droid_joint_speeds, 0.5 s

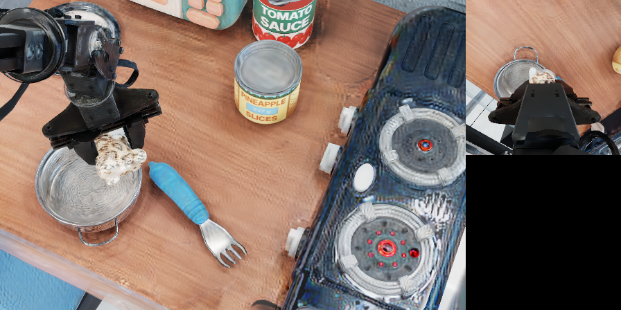R joints 18 13 37 0 36 -30, 267 80 58, 6 -2 -100, 75 -66 6, 29. Camera 22 -177 666, 41 22 -88, 47 -88 0

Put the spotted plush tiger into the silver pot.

[0.04, -0.04, 0.10, 0.08, 0.00, 0.14, 1.00]
